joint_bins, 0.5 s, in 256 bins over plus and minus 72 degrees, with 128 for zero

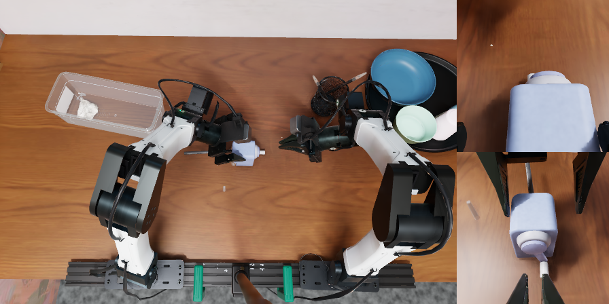R joints 0 105 65 -48 -60 -86, 324 -109 118, 3 86 -50, 100 -6 -3, 7. L joints -20 113 68 -27 48 64, 339 2 77, -3 -77 -64, -100 4 -1, 83. Camera 32 43 895, 33 0 -94, 1 -100 1

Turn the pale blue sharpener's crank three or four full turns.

128 128 128 127 128 128 19 128 128 128 128 128 128 228
